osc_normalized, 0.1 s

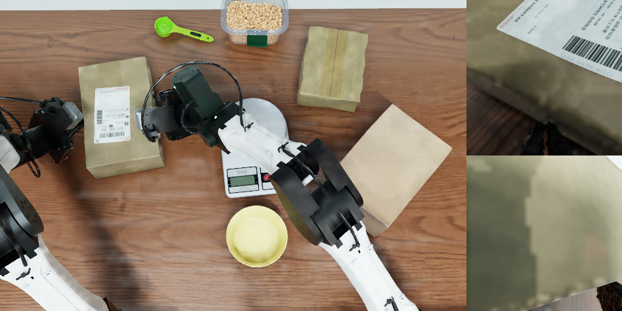R 473 210 30, 38 68 -62, 77 15 62, 54. L 440 381 41, 64 -54 -55, -73 -64 -23, 0. Camera 39 34 921, 35 2 -94, 0 -100 -2

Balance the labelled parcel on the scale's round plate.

[0.012, -0.020, 0.023, -0.013, 0.006, -0.016, -0.21, -0.004, 0.020, 0.040, 0.014, 0.001, 0.015, 1.00]
